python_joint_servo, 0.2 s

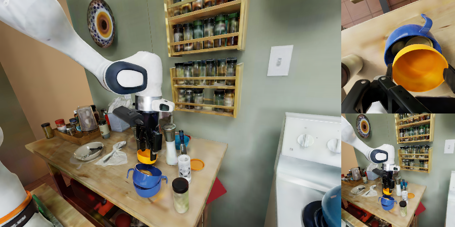R joints -17 -9 -12 -145 -5 127 -7, 344 -204 147, -18 4 -98, 34 94 -2, 72. Camera 17 -540 460, 78 53 -34, 53 -84 -8
arm.servo_j([-0.303, -0.162, -0.212, -2.532, -0.093, 2.209, -0.117])
arm.gripper.move(0.072)

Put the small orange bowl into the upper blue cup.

arm.servo_j([-0.300, -0.150, -0.219, -2.512, -0.082, 2.182, -0.168])
arm.gripper.move(0.033)
